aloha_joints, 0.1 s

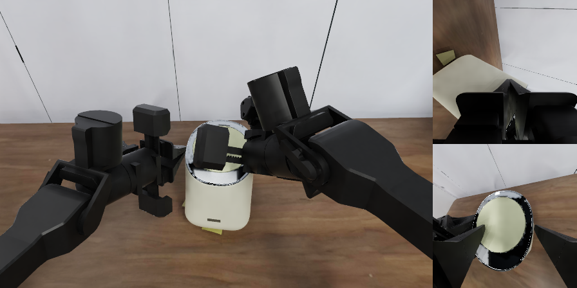R joints 21 75 68 -35 1 30, 354 -112 211, 71 26 -66, 1 -93 -36, 86. L joints -28 88 72 -5 16 -96, 401 -23 192, 66 -67 -34, 38 -9 92, 0. Camera -14 -19 599, 71 -12 -69, -16 -99 0
[-0.492, 1.540, 1.257, -0.079, 0.288, -1.680, 0.00, 0.375, 1.304, 1.194, -0.610, 0.015, 0.520, 1.00]

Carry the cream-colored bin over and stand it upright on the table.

[-0.518, 1.412, 1.146, -0.101, 0.304, -1.663, 0.00, 0.516, 1.197, 1.136, -0.674, 0.113, 0.608, 1.00]
